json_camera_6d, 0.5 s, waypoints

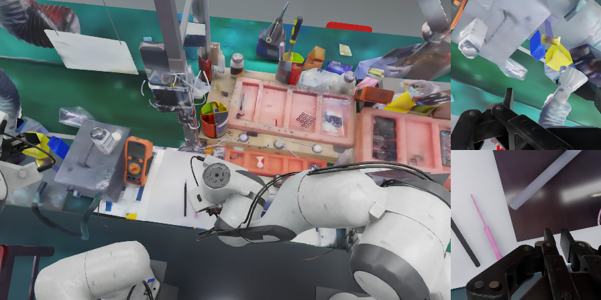R -15 188 1093, 2 37 93, 92 35 -16, 14. L -519 2 787, -20 1 98, -90 40 -19, 87. Camera 1136, 0 -43 -90
{"right": {"position": [-0.015, 0.188, 1.093], "rotation": [0.385, -0.861, 0.331, 0.923, 0.351, -0.158], "gripper": 0.014}, "left": {"position": [-0.519, 0.002, 0.787], "rotation": [0.392, 0.917, 0.073, -0.897, 0.399, -0.189], "gripper": 0.087}}

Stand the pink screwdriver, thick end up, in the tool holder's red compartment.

{"right": {"position": [-0.082, 0.236, 1.089], "rotation": [0.131, -0.991, 0.017, 0.990, 0.130, -0.057], "gripper": 0.015}, "left": {"position": [-0.519, 0.002, 0.787], "rotation": [0.392, 0.917, 0.073, -0.897, 0.398, -0.189], "gripper": 0.087}}
